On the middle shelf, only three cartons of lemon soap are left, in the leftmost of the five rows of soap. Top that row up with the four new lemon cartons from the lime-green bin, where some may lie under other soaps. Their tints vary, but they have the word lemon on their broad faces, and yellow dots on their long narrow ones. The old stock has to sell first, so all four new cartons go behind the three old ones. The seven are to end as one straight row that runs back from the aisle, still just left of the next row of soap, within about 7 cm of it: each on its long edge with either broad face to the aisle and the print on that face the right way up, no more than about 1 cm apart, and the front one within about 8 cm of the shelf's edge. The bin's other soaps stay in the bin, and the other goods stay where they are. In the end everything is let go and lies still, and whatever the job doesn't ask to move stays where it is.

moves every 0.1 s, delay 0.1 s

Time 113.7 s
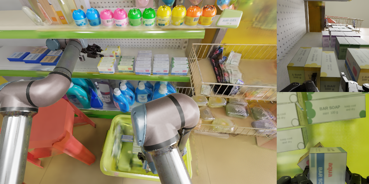C550 R507761300503599483596492475066 L432628448592539493493500400048

R497484501 L482500502
R496482500 L480500502500498500500
R494481501 L479500501
R492481501 L480500499
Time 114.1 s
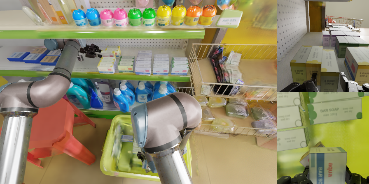C550 R506757301504598483596492475066 L428628448592539494494499400048

R489482501 L485501494
R486483502 L490502488500499501500
R483486502 L494502483
R481488503 L497500480501500502500
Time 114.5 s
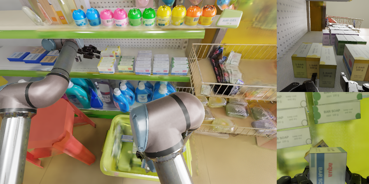C550 R504753301504598483596492475066 L425629447592539494494499400048

R480491504 L502500481
R479493504 L507500483
R478495504 L512499488
R477497504 L516498492
